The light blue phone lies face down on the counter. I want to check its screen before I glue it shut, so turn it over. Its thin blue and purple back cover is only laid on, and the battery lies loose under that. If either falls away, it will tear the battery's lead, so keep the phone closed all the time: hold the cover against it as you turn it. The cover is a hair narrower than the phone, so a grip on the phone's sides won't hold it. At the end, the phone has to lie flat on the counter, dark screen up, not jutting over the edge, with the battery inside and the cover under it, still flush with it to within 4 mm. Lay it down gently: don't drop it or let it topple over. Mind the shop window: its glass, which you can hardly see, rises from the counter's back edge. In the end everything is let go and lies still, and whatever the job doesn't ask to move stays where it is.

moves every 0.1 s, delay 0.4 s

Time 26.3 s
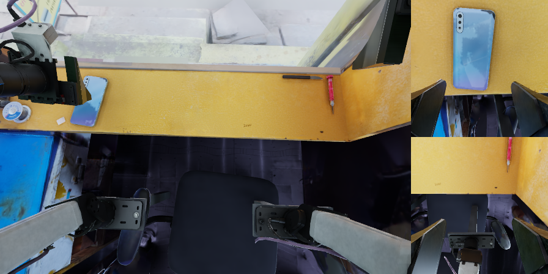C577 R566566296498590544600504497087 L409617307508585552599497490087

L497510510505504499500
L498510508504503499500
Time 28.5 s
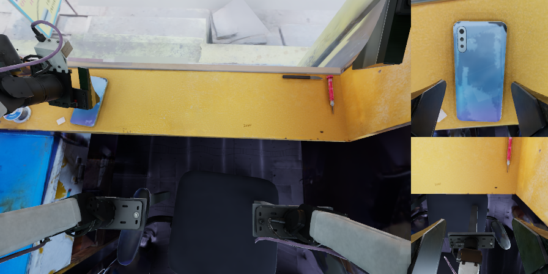C577 R566566296498590544600504497087 L406630313511581558599498484087

L498509496497499499500
L499509496497499499500
L500509496497499499500
L501509496497499499500
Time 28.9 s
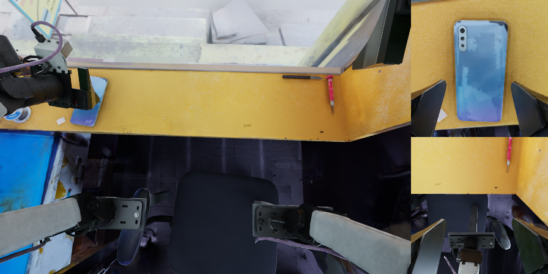C577 R566566296498590544600504497087 L406631313511581558599498484087

L501510496496499499500
L501509496496499499500
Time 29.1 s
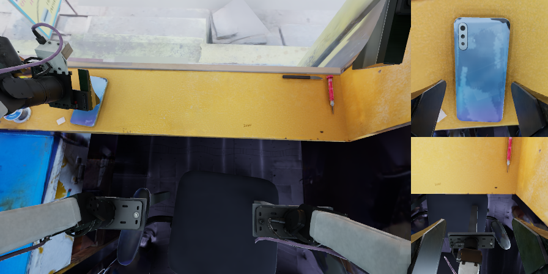C577 R566566296498590544600504497087 L405632312511582556599497485087

L501509496497499499500
L501507497497499499500
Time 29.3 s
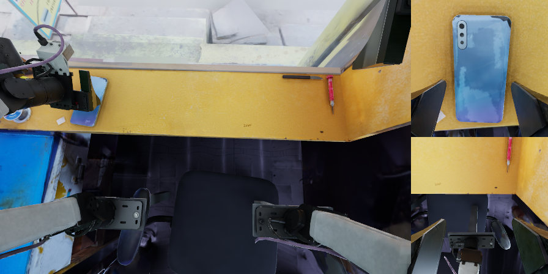C577 R566566296498590544600504497087 L405633312511582555599497485087

L501507497
L501507496497499499500
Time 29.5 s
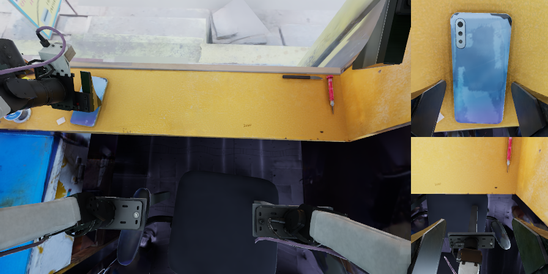C577 R566566296498590544600504497087 L406635311512583554599496485087

L501506497497499499500
L501505497
